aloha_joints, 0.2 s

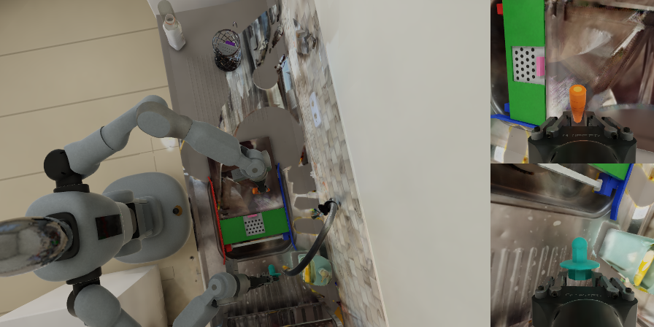R joints -25 38 -14 106 -56 -29 -76, 598 -348 64, 65 -23 -72, 76 23 61, 38. L joints 139 73 -76 -64 -4 -42 33, 631 20 62, 11 -33 -94, -3 94 -33, 21. Camera 537 16 1456, 3 9 -100, 98 -19 1
[2.423, 1.272, -1.329, -1.122, -0.063, -0.727, 0.582, 0.20, -0.432, 0.661, -0.249, 1.857, -0.979, -0.509, -1.328, 0.37]

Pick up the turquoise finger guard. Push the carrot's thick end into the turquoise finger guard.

[2.489, 1.264, -1.398, -1.020, -0.206, -0.750, 0.666, 0.00, -0.437, 0.663, -0.153, 1.888, -0.842, -0.543, -1.341, 0.00]
